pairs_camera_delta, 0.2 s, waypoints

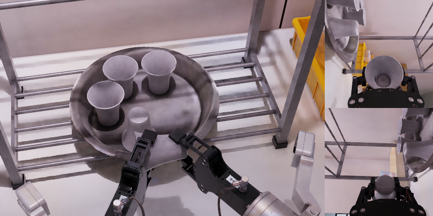R 27 56 727, -70 -55 45, 3 61 79, 36. L -21 65 723, 34 -72 60, 1 -64 -77, 58. Camera 782, 0 -63 -78

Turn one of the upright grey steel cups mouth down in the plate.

R: position x=+0 y=+0 z=+0 rotation rx=-0.1 ry=+0.0 rz=+0.0 grip=-36 | L: position x=+0 y=+0 z=+0 rotation rx=+0.0 ry=+0.0 rz=-0.1 grip=-35
